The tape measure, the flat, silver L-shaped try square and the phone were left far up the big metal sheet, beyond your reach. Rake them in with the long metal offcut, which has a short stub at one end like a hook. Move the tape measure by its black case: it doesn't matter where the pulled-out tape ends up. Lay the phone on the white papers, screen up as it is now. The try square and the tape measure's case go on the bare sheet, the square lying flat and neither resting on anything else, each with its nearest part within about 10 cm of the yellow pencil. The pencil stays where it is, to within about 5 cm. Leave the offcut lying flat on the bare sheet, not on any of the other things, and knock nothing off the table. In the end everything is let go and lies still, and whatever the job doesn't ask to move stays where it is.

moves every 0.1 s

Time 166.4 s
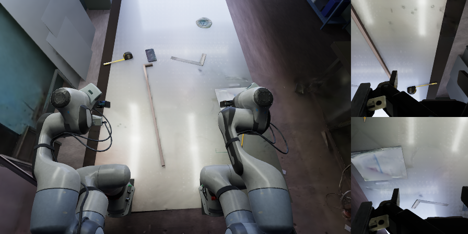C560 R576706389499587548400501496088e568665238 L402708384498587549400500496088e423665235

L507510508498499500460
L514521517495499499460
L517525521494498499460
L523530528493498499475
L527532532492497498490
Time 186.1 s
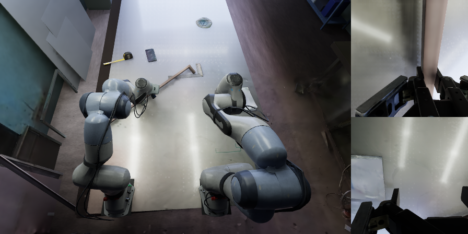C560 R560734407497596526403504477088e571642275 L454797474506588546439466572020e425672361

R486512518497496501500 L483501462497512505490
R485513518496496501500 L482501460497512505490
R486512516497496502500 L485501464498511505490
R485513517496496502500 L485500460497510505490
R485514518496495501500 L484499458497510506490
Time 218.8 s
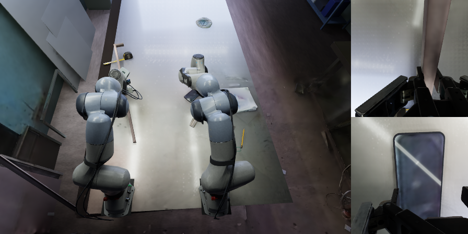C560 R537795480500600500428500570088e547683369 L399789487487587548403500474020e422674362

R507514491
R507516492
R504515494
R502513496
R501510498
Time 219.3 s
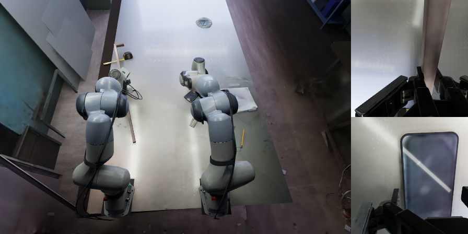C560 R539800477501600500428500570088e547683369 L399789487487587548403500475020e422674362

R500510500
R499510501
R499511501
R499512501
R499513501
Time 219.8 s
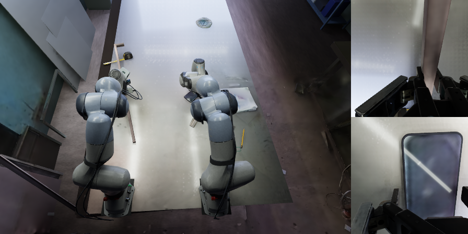C560 R539802477501600500429501570088e547684369 L399789487487587548403499475020e422674362

R499513502
R499510502
R498508502
R498505502
R498504502
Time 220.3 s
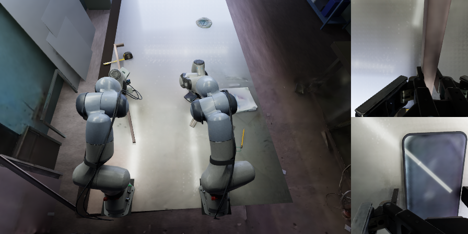C560 R539804477501600500429501570088e547685370 L399789487487587548403499475020e422674362

R498504502
R498504502
R499503502
R500502503
R500501503
R500500503
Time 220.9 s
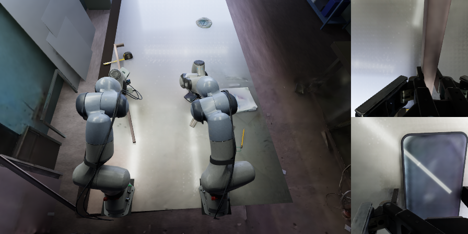C560 R539805477500600500428500570088e547686370 L399789487487587548403500475020e422674362

R499499502
hold
hold
hold
hold
hold
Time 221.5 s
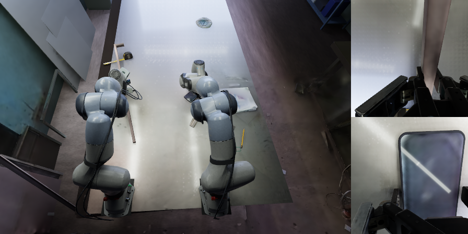C560 R539805478500600500428500570088e548686370 L399789487487587548403500475020e422673362

R501500499499499500460
R501500499499499500460
R501500499499499500460
R500500499499500500460
R500500498499500500460
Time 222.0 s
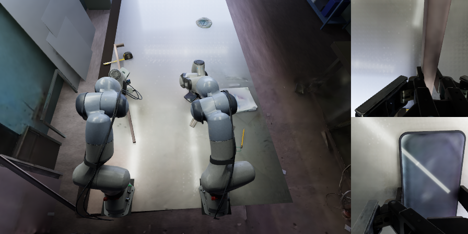C560 R539805478500600500428500569079e548686371 L399789487487587548403500475020e422673362

R500500499499500500460
hold
hold
hold
hold
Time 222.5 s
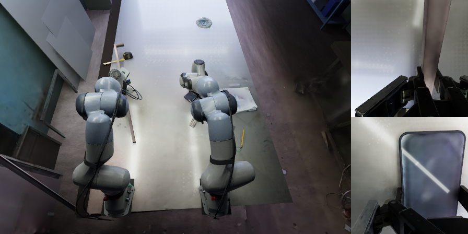C560 R539805478500600500428500569079e548686371 L399789487487587548403500475020e422673362

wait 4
R500492499 L505504501497500503490
R500485499 L510508501494500505490
R502475499 L509512501491499509490
R504465500 L506514505490499513490
R513460499 L502517509489499515490
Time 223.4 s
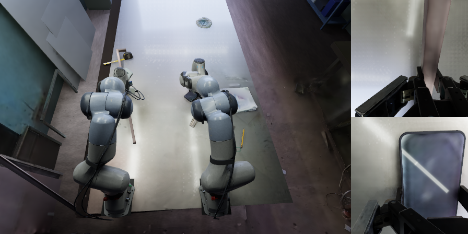C560 R539803477500600498428501569079e548686371 L401791483483590540403492475020e427673362

R521458497 L499521513489499516490
R531465494502501499490 L501519512492502514490
R538474491 L504516511494504511490
R541482488 L507511507497506508490
R541487487501501499490 L509507503498506505490
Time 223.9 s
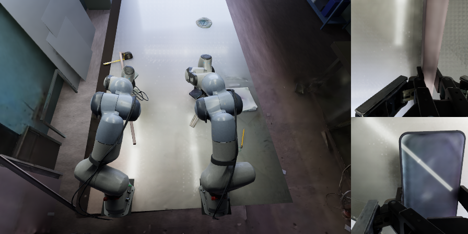C560 R550795478499600498429500570079e552681369 L404796482472591530405477479020e435679364

R540488487 L510504499498507504490
R538488489502502499490 L512503496498509503490
R538487490502502499490 L516503491498511503490
R537487490503502499490 L521502487497513502490
R537487491503501499490 L526500482497515501490
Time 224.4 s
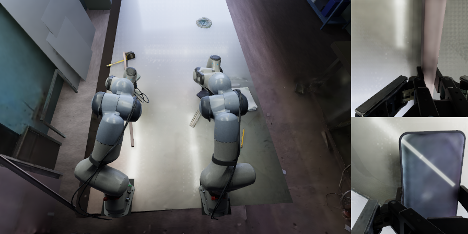C560 R563795475499600497430502571079e557679369 L407798481471591529404475484020e436679363

R537487491503501499490 L528499479497516501490
R537487491504501500490 L528497475497517501490
R537487491504501500490 L528497473497518501490
R537487491504502500490 L527497471497518500490
R536487491503502500490 L526497470497518500490
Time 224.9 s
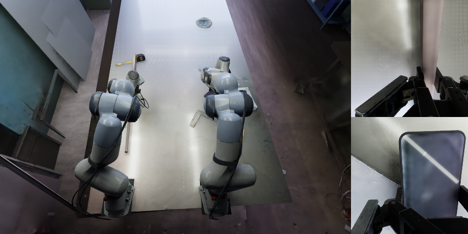C560 R579795473500600497431502572079e563678368 L416798472476592530403475502020e436672359

R536487491504502500490 L524497469497518501490
R535487492504502500490 L523497469497518501490
R535487491504502500490 L521497469497518501490
R535487491503501500490 L521498468497518501490
R536487492503501500490 L519498467497517501490
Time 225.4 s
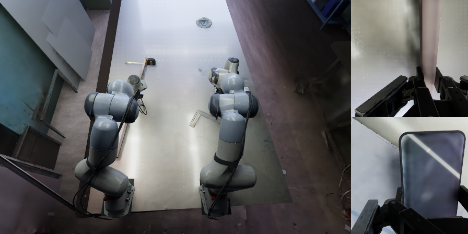C560 R593795471500600497432502573079e568677368 L423798462481594530405475520020e435666354

R536487492503502500490 L518498466497517501490
R536487492503502499490 L516498465497517502490
R535488493503502499490 L515498464497518502490
R535488493503502499490 L514498464497518502490
R535488494503501500490 L514498464497518502490
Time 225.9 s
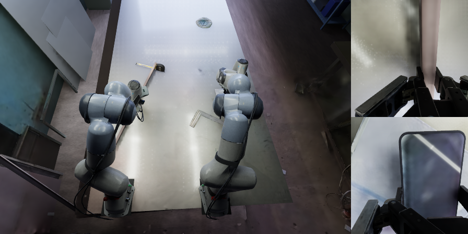C560 R607795468500600497433502574079e573677367 L428798451485594529410474536020e434660349

R533493495503501500490 L512498464496518502490
R532498496503501500490 L511498463496517502490
R522506499503501499490 L509498463496517502490
R513514501503501499490 L508498464497517502490
R505518504503501499490 L506497464497517503490
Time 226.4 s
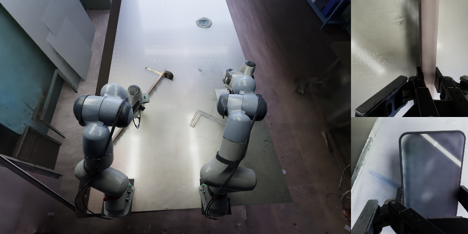C560 R616797465499600497434502575079e577678367 L431798438487596527418475551020e432655343

R502518506504501499490 L505497464497517503490
R501513507504500498490 L503497463497517503490
R502507508504500498490 L503497463497517503490
R502501508504500499490 L501497466497516504490
R503498508504500499490 L500496470497515504490
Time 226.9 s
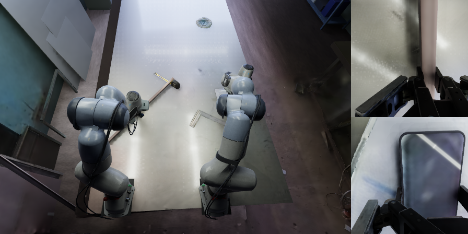C560 R615803465499600497434502575079e577681369 L432798426488596524428475565020e430651338

R503498508504500499490 L499496475497513504490
R503498507504500499490 L499495484499510502490
R503498507504500499490 L498496487499509502490
R503499507504501499490 L498496489499508502490
R503499507504501499490 L498496490499508502490
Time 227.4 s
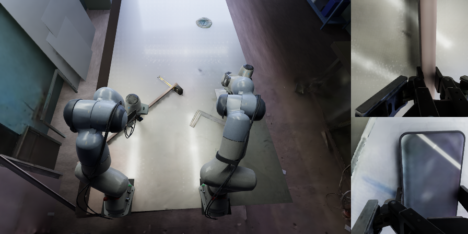C560 R616803465499600497434501575079e577681369 L431798419488597523434475571020e429649334

R503500507503501499490 L498496490499508502490
R502500505 L498496490499508502490
R502500503 L498496489499508503490
R502500503 L499496491499507502490
R502500503 L499496494500506502490
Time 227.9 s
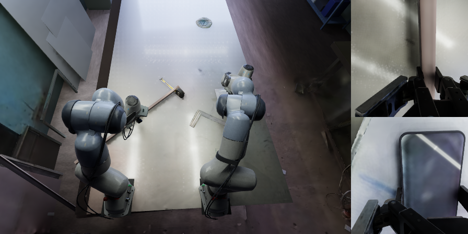C560 R616803466499600499434500575079e577681369 L431798416487597522438475574020e429648333

R501500502 L500496497500505501490
L499496499500504501490
L499496500500504501490
L499496500500504501490
L500496500500503501490
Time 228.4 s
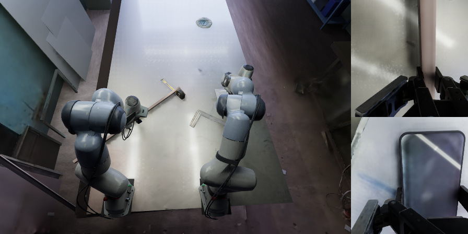C560 R616803467499600499434500575079e577682369 L431798416487597522440474576020e429648332

L500497500
L501498500
hold
hold
hold
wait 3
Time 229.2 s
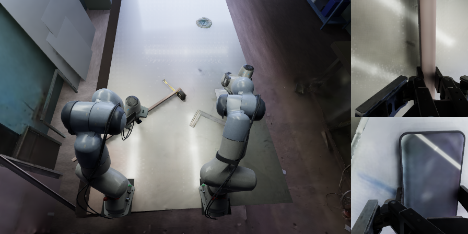C560 R616803467499600500434500576079e577682369 L431797415487597522442474577020e429648332

R500500500500500499514 L500499507498499496490
R500500500500500499509 L500498514495500492490
R500500500500500499509 L500498520493500489490
R500500500500500500507 L499497525492500488490
R499485499 L499497527493499489490
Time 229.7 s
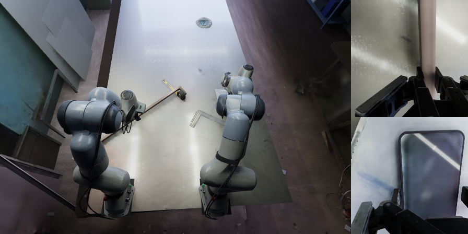C560 R616803467500600500434500575088e577681369 L431796418496599515440486579020e424648333

R500470499 L502499527493499489490
R499462498 L505503525494499491490
R490454494499497501500 L505507526495496492490
R482450491498494501500 L504511528496494493490
R476448488497491501500 L503514530497492494490
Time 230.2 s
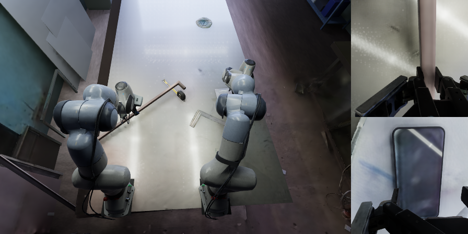C560 R615791471500600503433498574088e576677367 L430792424504600509438496579020e421649334

R481461485497492500500 L503515526497493495490
R475473483496488499500 L502515527498492496490
R468484481496483498500 L501514528499489496490
R464490480496481498500 L500513528499488497490
R458492481496479498500 L499513530499486497490
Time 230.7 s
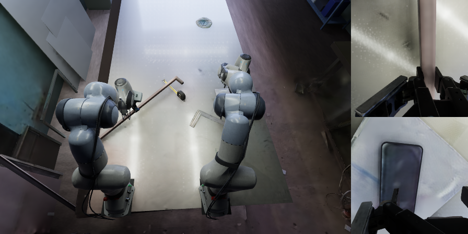C560 R605784471499600503425498566088e572673364 L430792430506599508434498575020e420651338

R455491482497478498500 L498514531499485497490
R460490483498479498500 L497514530499485498490
R459490483498478498500 L497515531499484498490
R459490484499477498500 L497515532499484498490
R463491485499478498500 L498515530499485498490
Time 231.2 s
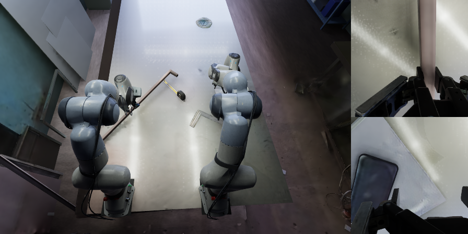C560 R585783471498600501410498544088e567670362 L428792438506599509424498565020e420653342

R461491486499478498500 L498516531499485498490
R460491486499478498500 L498516531499485498490
R463491487499479497500 L498516530499485498490
R462491487500478497500 L498516531499485498490
R461491487500477497500 L498516532499484499490
